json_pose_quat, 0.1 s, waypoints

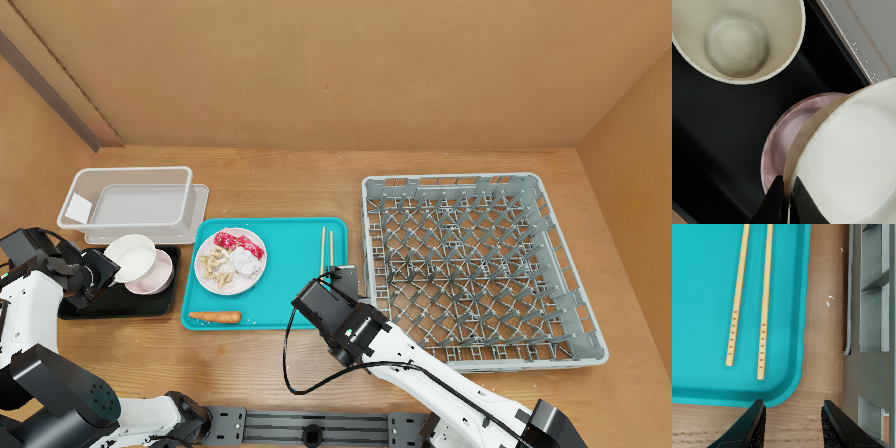R 232 -53 134, 47 0 -88, 10 -99 5, 28. L 285 477 125, 37 14 -92, 79 -57 23, 4. Camera 52 -38 842, 47 1 -88, 3 -100 0
{"right": {"position": [0.232, -0.053, 0.134], "rotation": [0.013, 0.969, 0.055, 0.240], "gripper": 0.028}, "left": {"position": [0.285, 0.477, 0.125], "rotation": [0.026, 0.863, 0.463, 0.203], "gripper": 0.004}}

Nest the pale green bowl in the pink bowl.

{"right": {"position": [0.242, -0.033, 0.077], "rotation": [-0.002, 0.985, 0.034, 0.166]}, "left": {"position": [0.283, 0.477, 0.067], "rotation": [0.038, 0.870, 0.450, 0.196], "gripper": 0.000}}
